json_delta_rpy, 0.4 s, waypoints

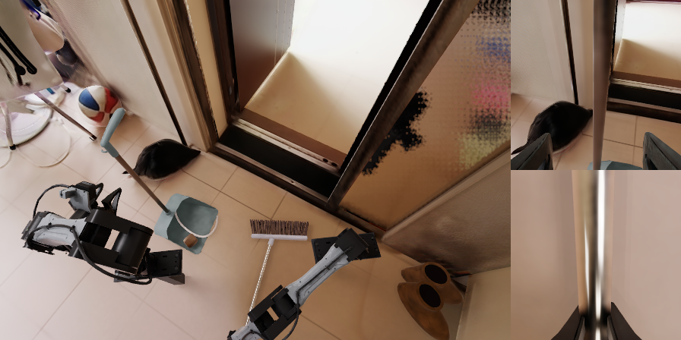R -267 63 14, -10 2 -99, 38 92 -2, 14. L 194 394 573, 90 -34 -27, -35 -94 0, 58. Camera -175 -26 1314, 47 -2 -88, -8 -100 -2

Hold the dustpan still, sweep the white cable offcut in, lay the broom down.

{"right": {"position": {"x": 0.7, "y": -2.2, "z": -0.4}, "rotation": {"roll": -0.3, "pitch": 0.1, "yaw": 0.1}, "grip": 0.50}, "left": {"rotation": {"roll": 0.1, "pitch": 0.0, "yaw": 0.0}, "grip": 0.60}}
